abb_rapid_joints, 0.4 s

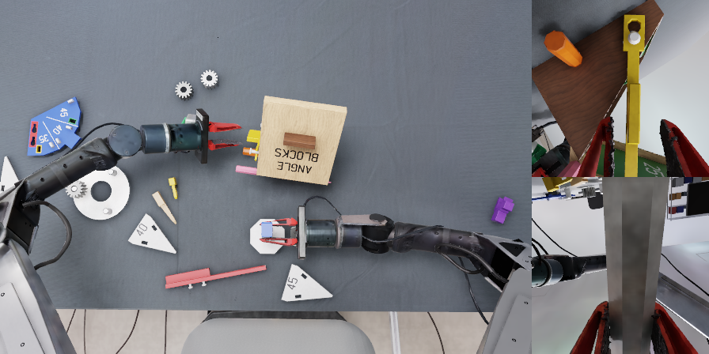R joints -9 138 -64 -82 15 -142, 264 8 125, 3 100 1, -99 3 12, 24. L joints -14 141 -91 -48 27 -63, 475 76 109, 13 -90 -42, 83 -13 55, 32. Camera 279 0 995, 11 1 -99, -2 -100 -1
T_ROB_R: MoveAbsJ [-8.9,137.6,-63.7,-82.1,15.0,-142.2], vmax, fine, tool0;
T_ROB_R: g_MoveTo 23.9;
T_ROB_L: MoveAbsJ [-14.4,140.8,-90.6,-47.5,26.5,-62.9], vmax, fine, tool0;
T_ROB_L: g_MoveTo 31.9;

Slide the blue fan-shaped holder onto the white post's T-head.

T_ROB_R: MoveAbsJ [-8.6,137.8,-64.2,-84.0,14.4,-146.5], vmax, fine, tool0;
T_ROB_R: g_MoveTo 0.0;
T_ROB_L: g_MoveTo 31.6;
